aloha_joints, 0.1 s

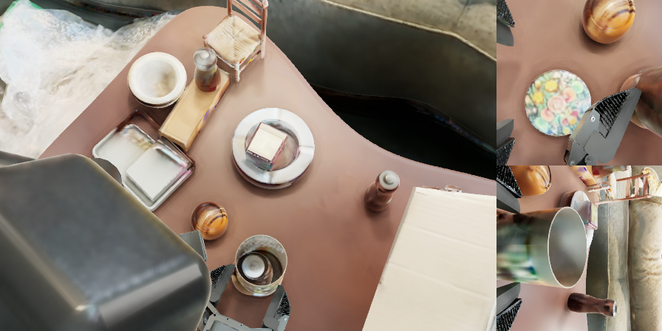R joints 10 -17 64 -67 -13 -35 -52, 259 -45 54, 94 8 -33, 9 -100 0, 81. L joints -27 44 -77 -115 82 60 51, 161 111 41, 8 -9 -99, -75 -66 -1, 82. Camera 86 -119 1135, 30 16 -94, 48 -88 0
[-0.467, 0.770, -1.348, -2.009, 1.435, 1.040, 0.883, 1.00, 0.170, -0.291, 1.110, -1.164, -0.229, -0.616, -0.902, 0.98]

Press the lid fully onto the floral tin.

[-0.455, 0.742, -1.348, -2.000, 1.453, 1.040, 0.916, 1.00, 0.172, -0.295, 1.110, -1.168, -0.236, -0.603, -0.899, 0.79]
